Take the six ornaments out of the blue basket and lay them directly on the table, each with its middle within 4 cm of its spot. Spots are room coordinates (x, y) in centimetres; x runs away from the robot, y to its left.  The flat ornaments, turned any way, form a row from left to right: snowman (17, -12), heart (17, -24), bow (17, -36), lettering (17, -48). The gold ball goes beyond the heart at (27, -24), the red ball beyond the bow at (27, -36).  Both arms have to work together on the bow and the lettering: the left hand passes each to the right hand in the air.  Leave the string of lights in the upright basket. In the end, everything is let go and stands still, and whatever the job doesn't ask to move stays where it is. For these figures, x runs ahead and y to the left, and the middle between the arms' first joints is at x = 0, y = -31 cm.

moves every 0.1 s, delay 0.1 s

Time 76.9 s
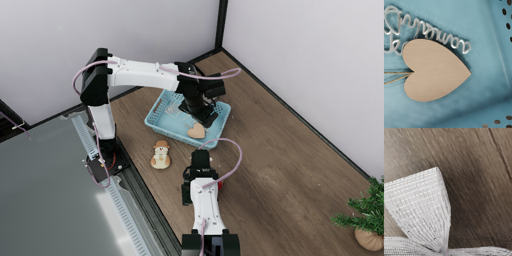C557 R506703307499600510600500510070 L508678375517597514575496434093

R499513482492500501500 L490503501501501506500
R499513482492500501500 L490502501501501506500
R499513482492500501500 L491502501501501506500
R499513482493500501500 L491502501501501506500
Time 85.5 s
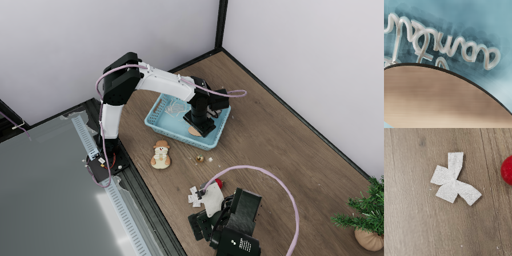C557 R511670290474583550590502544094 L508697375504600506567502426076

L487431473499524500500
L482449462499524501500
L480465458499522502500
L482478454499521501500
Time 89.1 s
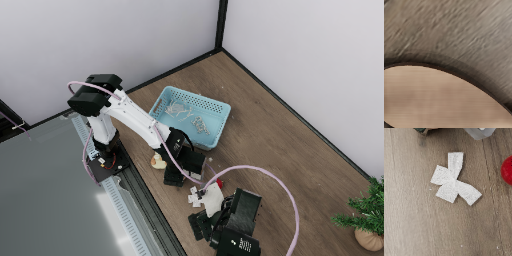C557 R511670290474583550590502544094 L487706329502600502484502401076

L504499494
L504499494
L504499494
L504499494
L504499494498501499516
L504499495499501499516
L504499497499500499512
L503498497
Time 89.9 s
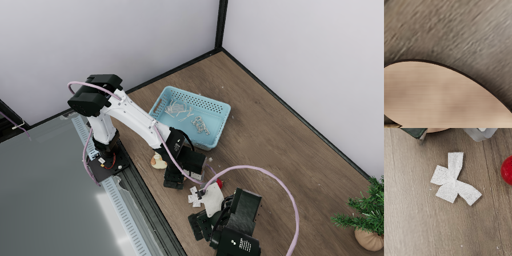C557 R511670290474583550590502544094 L487706328503600501484501401091

L503498498
L503498498
L503486498
L503473498
L503452497499507499500
L504433497499513498500
L506426506498520497500
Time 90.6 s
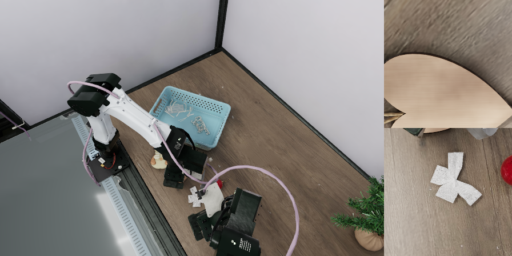C557 R511670290474583550590502544094 L488701328502600501481501402091

L504429516499524498500
L502448531500525501500
L502464540501525502500
L502474537500523502500
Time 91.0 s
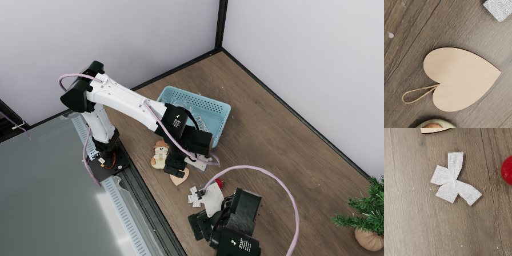C557 R511670290474583550590502544094 L493684332506600498463500407091

L506479537499523500500
L510481536499523499500
L513483539498523499500
L515486541499523499500
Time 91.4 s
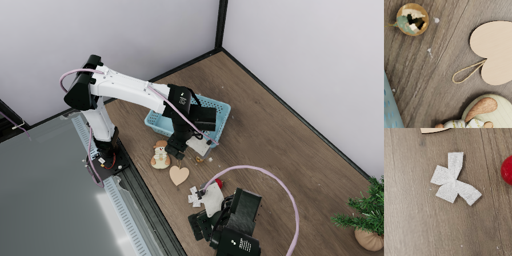C557 R511670290474583550590502544094 L495679345505600497447500415091

L516489541498523500500
L515490540498523499500
L510491526498518499500
L509491526498518499500
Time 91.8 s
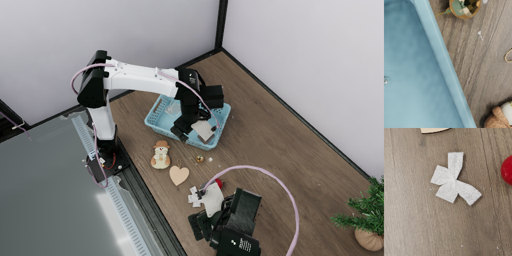C557 R511670290474583550590502544094 L500678359504600496433500425091

L511490527498519499500
L515490535498520499500
L511492529498515499500
L508494525498515500500
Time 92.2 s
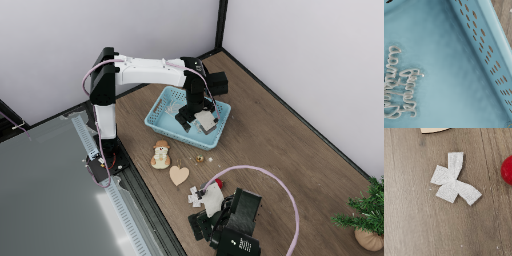C557 R511670290474583550590502544094 L504677369505600494423500436091

L506494519498516500500
L508493521498515500500
L506494522498513499500
L504494518498511500500
